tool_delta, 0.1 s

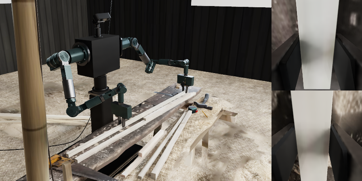R -97 854 1647, 1 100 -1, 77 -1 -64, 26. L 461 856 2324, 1 100 -1, -77 1 64, 26. Camera 870, 0 34 94, 100 0 0

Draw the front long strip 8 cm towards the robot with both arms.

R499494500501499501474 L501506500500501499474
